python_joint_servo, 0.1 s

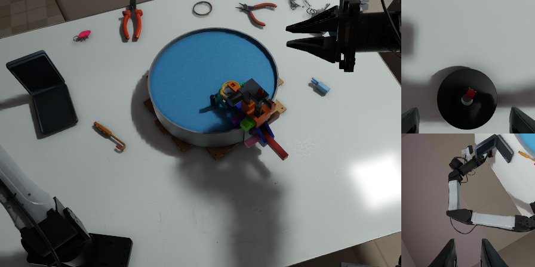R joints 12 88 69 -16 -70 85, 328 -66 296, 7 98 -20, -48 -14 -86, 22. L joints 44 129 104 -52 -9 37, 331 654 55, 5 26 -96, 14 -96 -25, 72. Camera -88 -1 737, 46 12 -88, 13 -99 -7
right.servo_j([0.216, 1.540, 1.200, -0.271, -1.225, 1.479])
right.gripper.move(0.022)
left.servo_j([0.763, 2.245, 1.808, -0.914, -0.156, 0.646])
left.gripper.move(0.072)

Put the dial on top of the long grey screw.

left.servo_j([0.776, 2.266, 1.772, -0.871, -0.148, 0.649])
left.gripper.move(0.071)
